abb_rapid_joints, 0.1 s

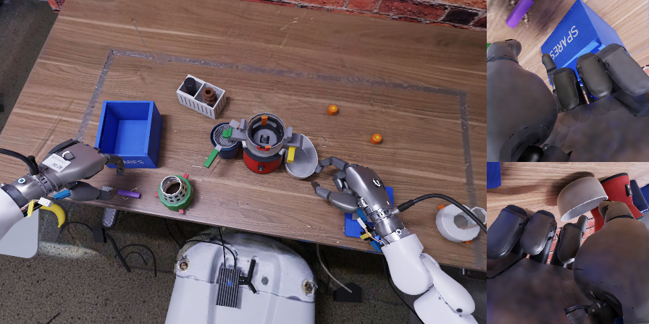R joints -69 -53 -24 -97 -11 21 -13, 464 -129 63, 18 78 -61, -98 15 -10, 22, tips -49 -147 229, -46 -175 230, -20 -138 138, 3 -141 131, 16 -149 122. L joints 107 54 -27 -116 36 -18 -6, 366 326 85, 3 -15 -99, 100 0 3, 31, tips -71 150 212, -69 190 213, -36 150 119, -14 155 117, 2 161 108. Camera 187 0 810, 36 6 -93, 17 -99 0
T_ROB_R: MoveAbsJ [-68.9,-52.5,-24.3,-97.0,-11.4,21.1,-13.3], vmax, fine, tool0;
T_ROB_R: g_MoveTo 22.4;
T_ROB_R: Set_thumb [-48.9,-146.9,229.3];
T_ROB_R: Set_index [-46.2,-174.6,229.7];
T_ROB_R: Set_middle [-20.3,-137.9,137.8];
T_ROB_R: Set_ring [2.9,-141.1,131.1];
T_ROB_R: Set_little [16.3,-148.9,122.2];
T_ROB_L: MoveAbsJ [107.0,54.4,-26.8,-115.7,35.7,-18.0,-5.8], vmax, fine, tool0;
T_ROB_L: g_MoveTo 31.4;
T_ROB_L: Set_thumb [-70.6,150.5,212.2];
T_ROB_L: Set_index [-68.6,189.6,213.1];
T_ROB_L: Set_middle [-36.4,150.0,118.7];
T_ROB_L: Set_ring [-14.3,155.4,116.9];
T_ROB_L: Set_little [2.1,160.6,108.4];

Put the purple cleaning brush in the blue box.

T_ROB_R: g_MoveTo 25.0;
T_ROB_R: Set_index [-46.1,-174.5,229.6];
T_ROB_R: Set_ring [3.0,-141.0,131.2];
T_ROB_L: MoveAbsJ [106.3,54.8,-25.3,-114.0,35.7,-18.7,-5.0], vmax, fine, tool0;
T_ROB_L: g_MoveTo 33.7;
T_ROB_L: Set_thumb [-70.6,150.6,212.2];
T_ROB_L: Set_index [-68.5,189.5,213.1];
